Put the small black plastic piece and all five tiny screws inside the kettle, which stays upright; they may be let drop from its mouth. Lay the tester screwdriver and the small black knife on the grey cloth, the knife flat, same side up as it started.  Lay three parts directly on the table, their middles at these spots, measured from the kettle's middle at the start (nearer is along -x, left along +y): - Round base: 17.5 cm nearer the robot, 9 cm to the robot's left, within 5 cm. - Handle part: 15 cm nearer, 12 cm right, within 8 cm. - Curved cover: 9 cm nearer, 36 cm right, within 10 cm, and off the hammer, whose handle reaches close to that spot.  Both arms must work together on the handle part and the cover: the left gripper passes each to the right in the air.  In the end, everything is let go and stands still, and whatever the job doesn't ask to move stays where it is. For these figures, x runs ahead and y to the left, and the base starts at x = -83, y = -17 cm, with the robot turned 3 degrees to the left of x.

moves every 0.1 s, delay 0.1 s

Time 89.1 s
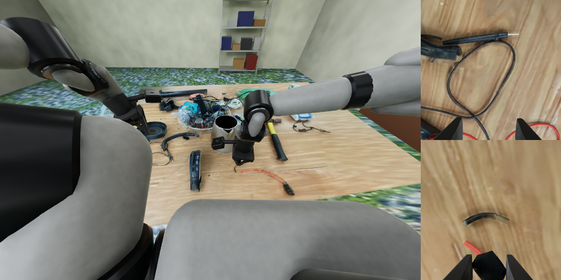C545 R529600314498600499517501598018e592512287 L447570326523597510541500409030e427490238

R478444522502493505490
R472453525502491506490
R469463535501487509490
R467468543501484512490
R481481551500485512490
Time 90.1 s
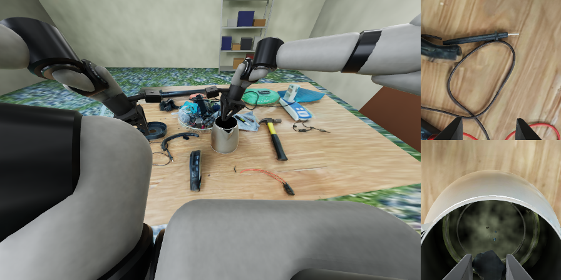C545 R516576353469595494479499598018e589509289 L447570326523597510541500409030e427490238

R496507501
R496501499
R499497501
R499497501
R498496500
R498497500
R498497500
R498496500
R498497500
R498497500
R498496500
R498497500
R498497500
R498497500
R498497500
R498497500
R499497500
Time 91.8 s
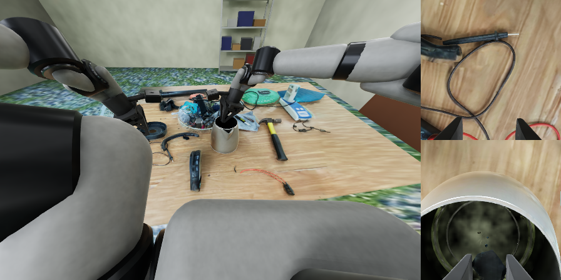C545 R515579354467594492476500597018e588512291 L447570326523597510541500409030e427490238

R500498500
hold
hold
R500499500500500500514 L503501502501505499540
R500499500500500500513 L506503504501509498540
R501491500500500500512 L509504505500511498532
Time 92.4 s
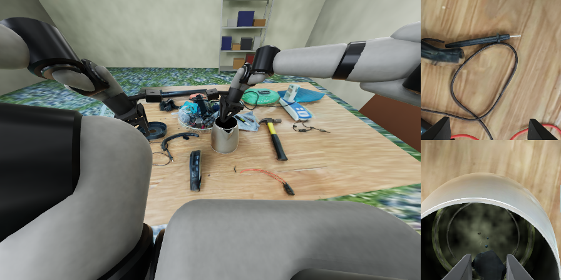C545 R515579354467594492476500597019e588512291 L447570326523597511539501408043e427490238

R501483499 L508505505500511498512
R506472494499501505500 L510504508501515497500
R512465488499502509500 L512505508500517497500
R523475480497503514539 L515508510500521496500
R527487475495504518539 L519510510500526495500
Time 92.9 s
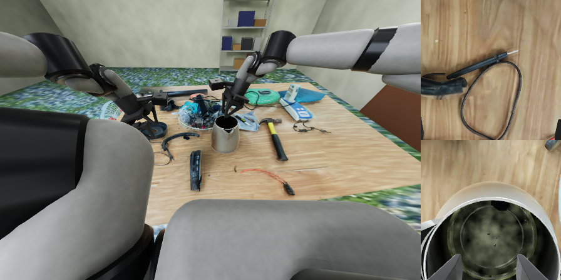C545 R517569350459590490475500597037e594509285 L453573330529596505512501401074e422496244

R534505471494505522525 L521513511499530494500e475545527
R538519468494506525506 L524514511498532493500e472562532
R538530466493506525500 L526513509498531493500
R537537467493506523500 L527510508498530493500
R529532473494505519500 L522508506498525494500e494573530
